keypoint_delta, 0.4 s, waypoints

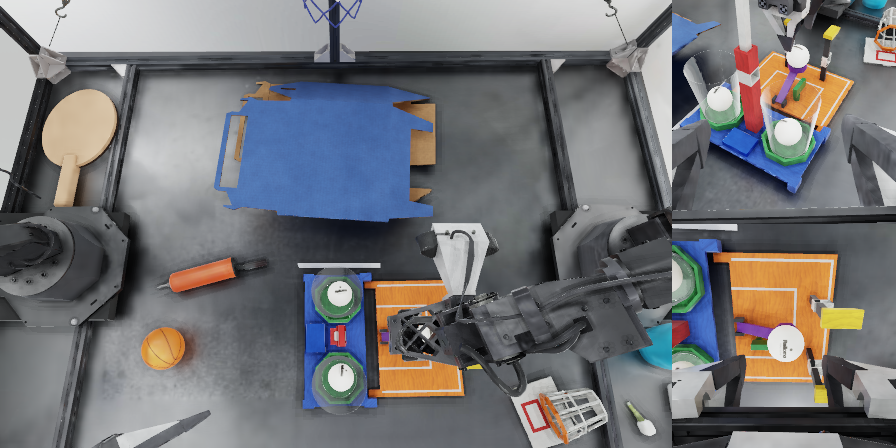R 133 570 11, -1 100 -1, 100 1 3, 63. L -123 454 -114, 80 31 52, 54 -1 -84, 80. Camera 688, -1 96 29, 100 1 0

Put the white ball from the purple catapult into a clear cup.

R501542500505500500496499500 L500500500503500496498500504
